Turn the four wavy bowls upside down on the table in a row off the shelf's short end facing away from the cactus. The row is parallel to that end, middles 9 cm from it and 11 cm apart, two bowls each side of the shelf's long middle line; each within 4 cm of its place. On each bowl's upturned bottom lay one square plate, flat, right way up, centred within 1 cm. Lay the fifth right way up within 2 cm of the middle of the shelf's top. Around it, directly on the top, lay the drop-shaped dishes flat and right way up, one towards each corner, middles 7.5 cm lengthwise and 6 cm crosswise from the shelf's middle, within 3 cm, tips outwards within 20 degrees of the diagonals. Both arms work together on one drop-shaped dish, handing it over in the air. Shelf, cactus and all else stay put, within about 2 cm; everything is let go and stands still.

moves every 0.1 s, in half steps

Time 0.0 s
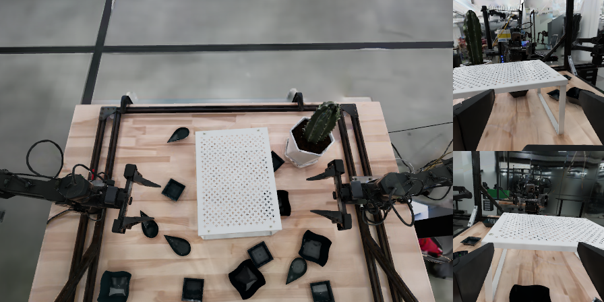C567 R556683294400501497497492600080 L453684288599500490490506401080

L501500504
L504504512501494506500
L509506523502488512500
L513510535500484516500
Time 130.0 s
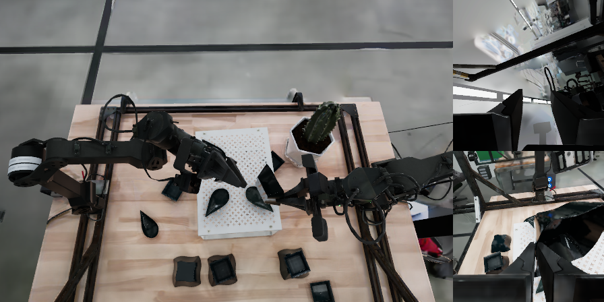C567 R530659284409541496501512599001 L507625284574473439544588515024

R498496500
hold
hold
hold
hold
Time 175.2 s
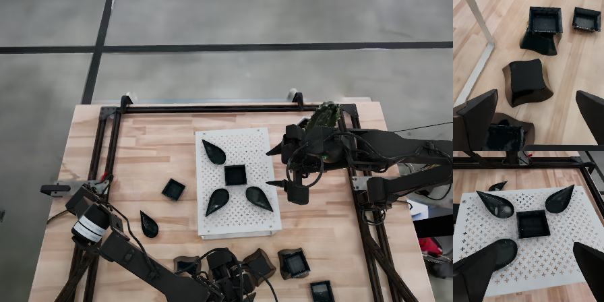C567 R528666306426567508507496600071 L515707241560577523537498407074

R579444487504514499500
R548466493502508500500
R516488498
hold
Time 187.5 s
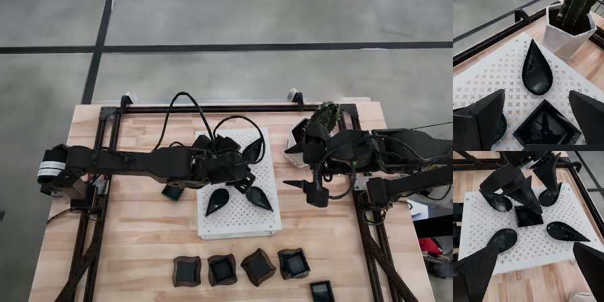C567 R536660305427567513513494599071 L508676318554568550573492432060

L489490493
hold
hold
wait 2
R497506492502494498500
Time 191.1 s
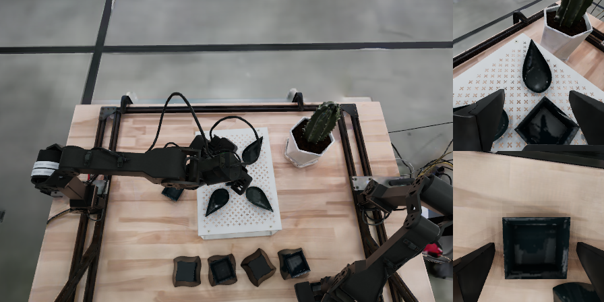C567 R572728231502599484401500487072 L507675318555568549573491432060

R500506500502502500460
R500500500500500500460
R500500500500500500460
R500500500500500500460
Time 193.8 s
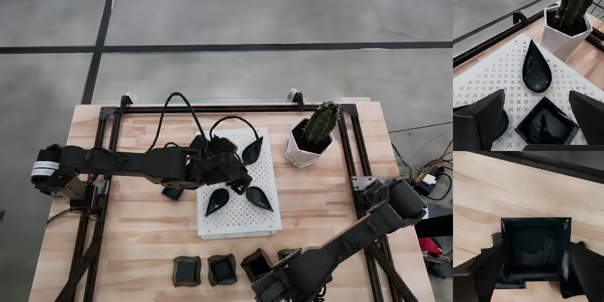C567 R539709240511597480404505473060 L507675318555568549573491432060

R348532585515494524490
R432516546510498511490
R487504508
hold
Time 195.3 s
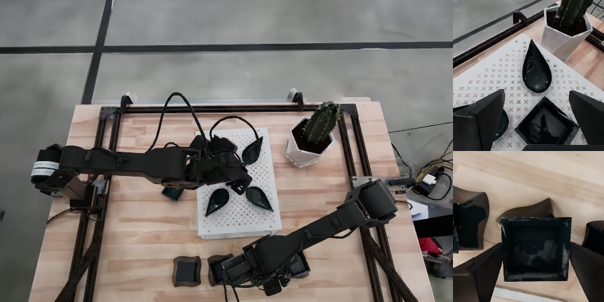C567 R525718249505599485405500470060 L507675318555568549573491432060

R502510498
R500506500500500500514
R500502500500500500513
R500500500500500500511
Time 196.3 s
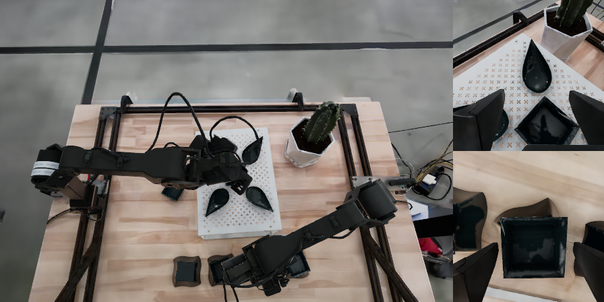C567 R525717249504599485405500470071 L507675318555568549573491432060

R503444495499510504500
R507444489497520506500
R513442478497526506500
R517436474497528506500
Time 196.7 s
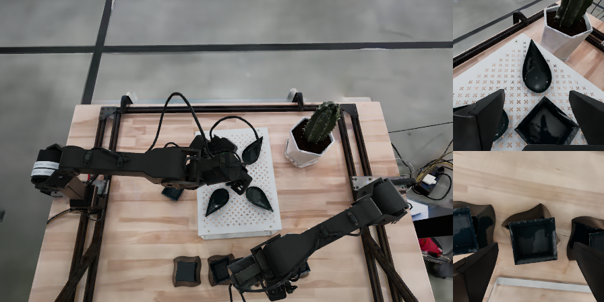C567 R527706246499599484402496483071 L507675318555568549573491432060

R520434467495528507500
R521432463495528507500
R513460478499516504500
R505486491
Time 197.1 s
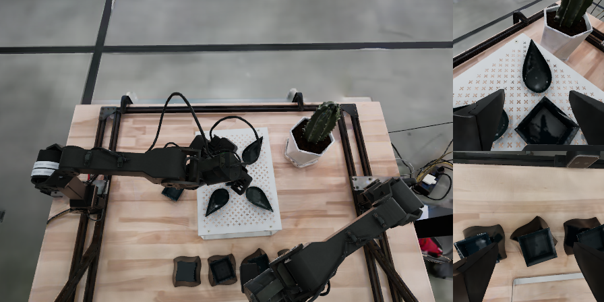C567 R530696240492598484400492498071 L507675318555568549573491432060

hold
hold
hold
hold
L493502495
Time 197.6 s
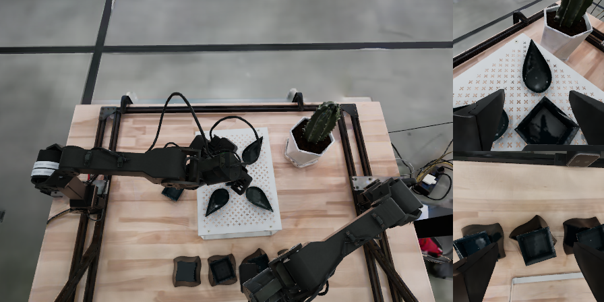C567 R530696241492598484400492497071 L507676318555568550573491432060

L473506481498496500500
L447516467496492499500
L421524456496488499500
L403534453496486499500
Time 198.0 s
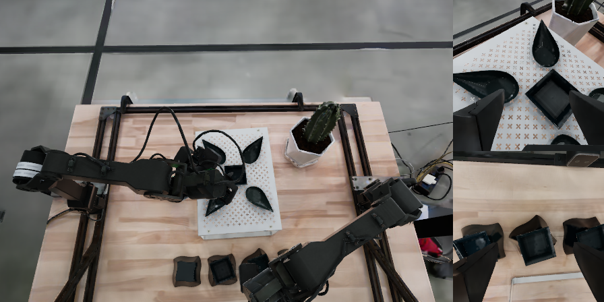C567 R530696241492598484400492497071 L495679311552568551577490436060

L389540457497484496500
L384546465499484494500
L388546475501484492500
L397544486501486490500
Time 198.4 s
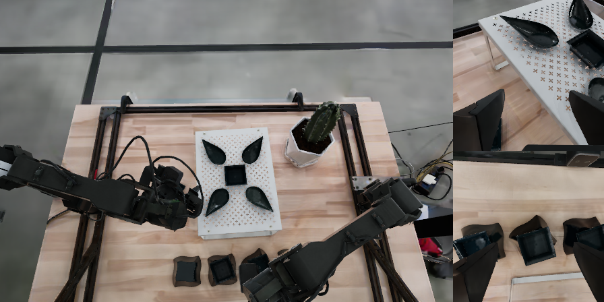C567 R530696241492598484400492497071 L473686304549566557582486445060

L412540494501490490500
L431534499501494492500
L458520502501496496500
L484508500
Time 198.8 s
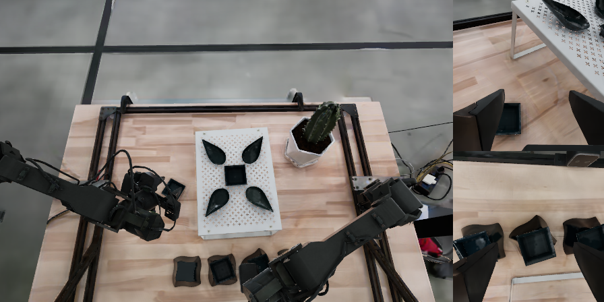C567 R530696241492598484400492497071 L461692304550563560584482449060

hold
hold
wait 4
L494558503496498515500
L467660513487494540500
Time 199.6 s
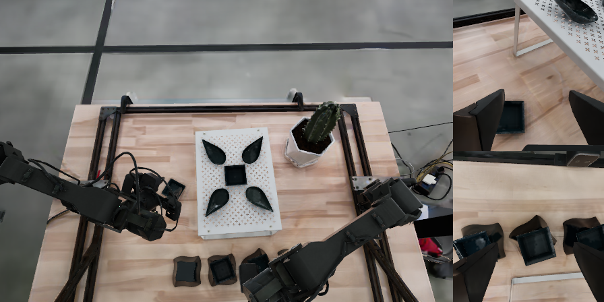C567 R530696241492598484400492497071 L459700305544567560586487450060

L448686517484490549500
L463604511490494528500
L492524503497498506500
hold
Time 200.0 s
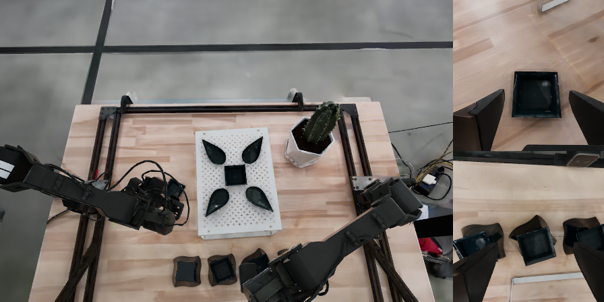C567 R530696241492598484400492497071 L453718307530577556589499454060

hold
hold
hold
L505522505500500500519
L510542513500500500519
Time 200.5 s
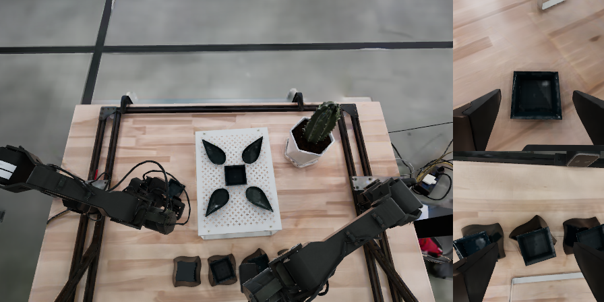C567 R530696241492598484400492497071 L454720307530577556589499454073

L510548515500500500512
L508542513
L505534509
L505528507
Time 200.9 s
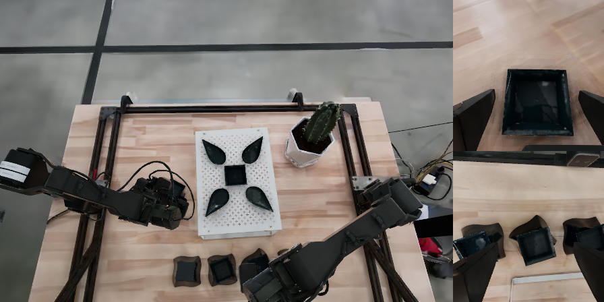C567 R530696241492598484400492497071 L455728310530577556589499454079

L503516506500500500460
L500506502500500500460
L498502500500500500460
L498500500500500500460
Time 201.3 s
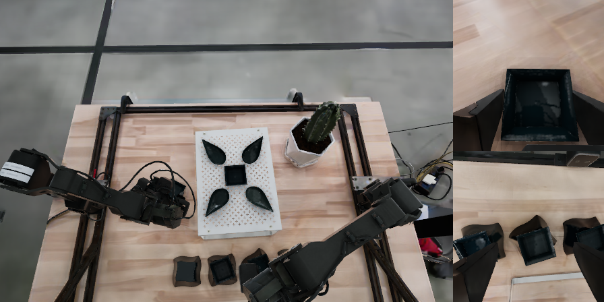C567 R530696241492598484400492497071 L456730310530577556589499454060

L498502500500500500460
L498500500500500500460
L495482495
L492464487
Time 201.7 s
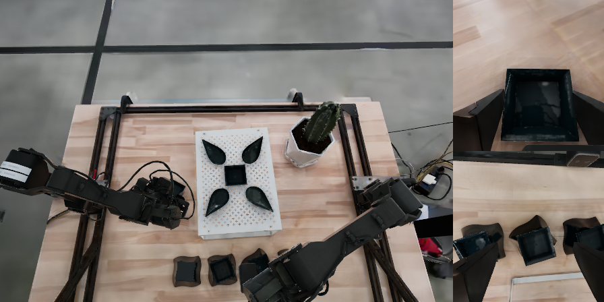C567 R530696241492598484400492497071 L455728309530577556589499454060

L488452473500510502490
L485450464501520504490
L481452452501526506490
L480454446501526506490
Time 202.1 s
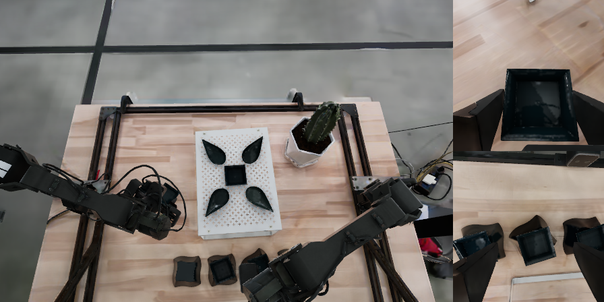C567 R530696241492598484400492497071 L452718302535578552582502442060

L489472465500514502490
L496490488
hold
hold
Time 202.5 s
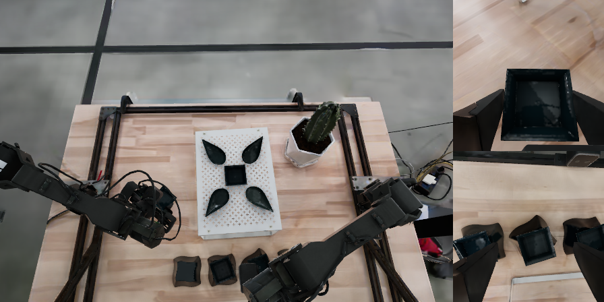C567 R530696241492598484400492497071 L451716299536578551579503439060

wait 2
L521494473500512498490
L564486404500540498490
L602480318497570496490
L602482256497586496490
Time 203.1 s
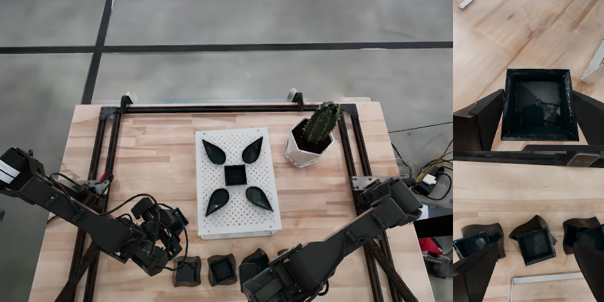C567 R530696241492598484400492497071 L465713274552578535556501417060

L569488254497580494490
L530496324499556496490
L507500422500524498490
L502500484
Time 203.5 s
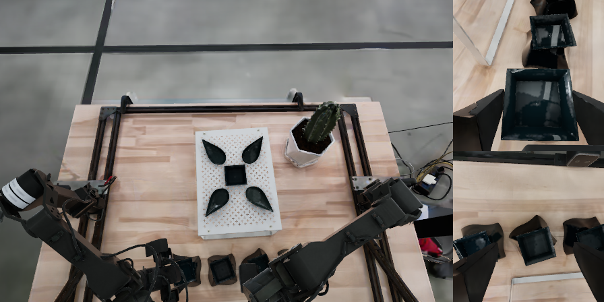C567 R530696241492598484400492497071 L471713245562577516526499403060

hold
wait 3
L500514500
L500528500500500498490
L498534500
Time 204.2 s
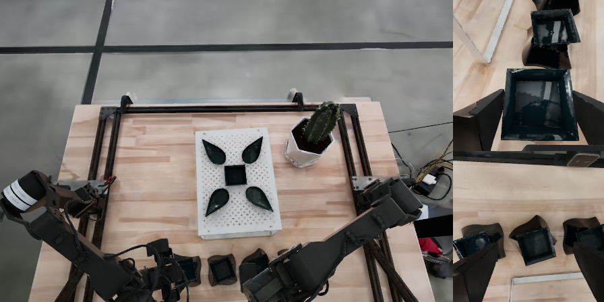C567 R530696241492598484400492497071 L471716246562577516526499403060

L500528500500500498490
L500520500
L500514502
L500510500
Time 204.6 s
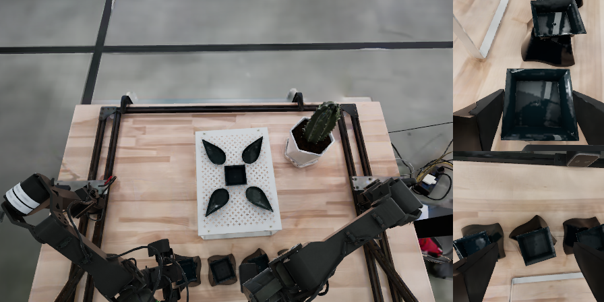C567 R530696241492598484400492497071 L471720246563576516526498403060

L500508500
L500504500500500500514
L498502502500500500513
L498502500502500500511
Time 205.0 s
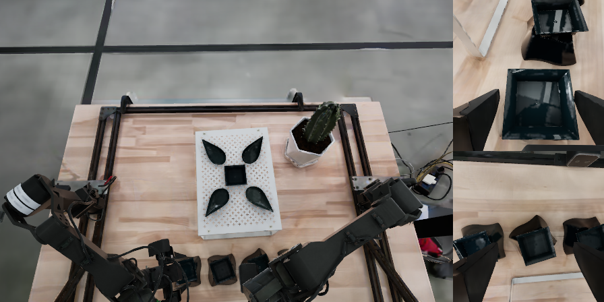C567 R530696241492598484400492497071 L471721246563576516526499403071

hold
hold
hold
hold
L492480499
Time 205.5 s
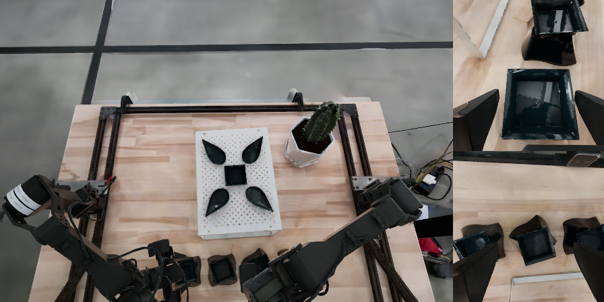C567 R530696241492598484400492497071 L471720246563576516526499403071

L483458496
L485436496
L490428497
L496422501498500500509
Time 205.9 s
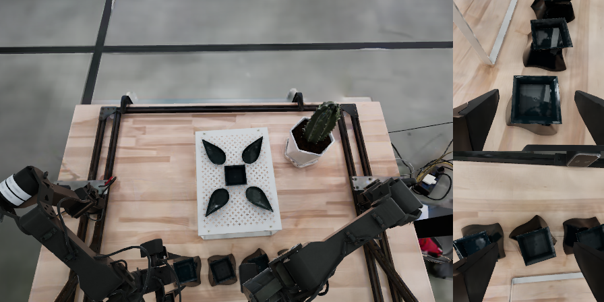C567 R530696241492598484400492497071 L469710245563576516526499403071

L499422504500500500509
L501422504500500500506
L502422502
L502452502
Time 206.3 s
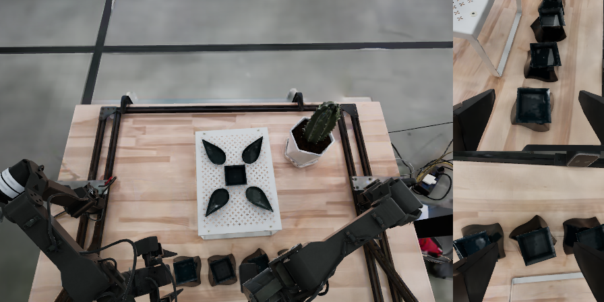C567 R530696241492598484400492497071 L469693245563576516526498404079

L500484500
hold
hold
hold
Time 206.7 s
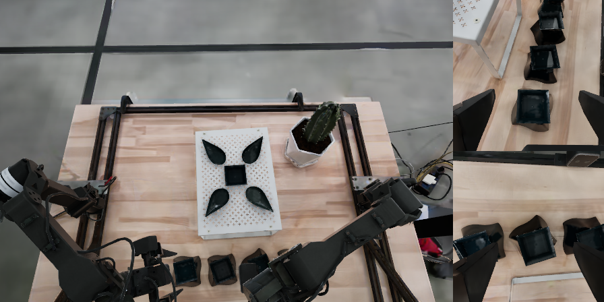C567 R530696241492598484400492497071 L469692245563576516526498404079

hold
hold
hold
hold
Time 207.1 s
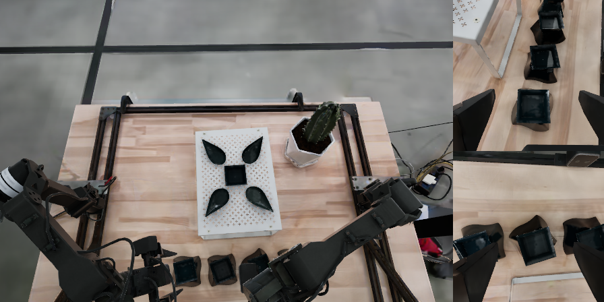C567 R530696241492598484400492497071 L469692245563576516526499403079

hold
hold
hold
hold
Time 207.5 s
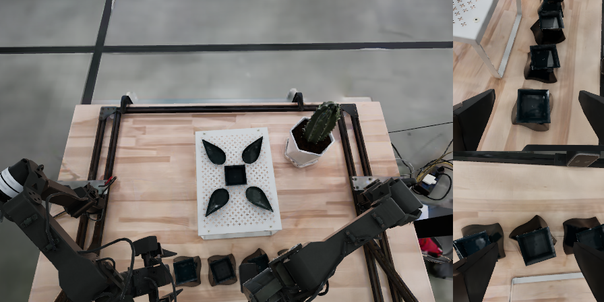C567 R530696241492598484400492497071 L469692245563576516526499403079

done
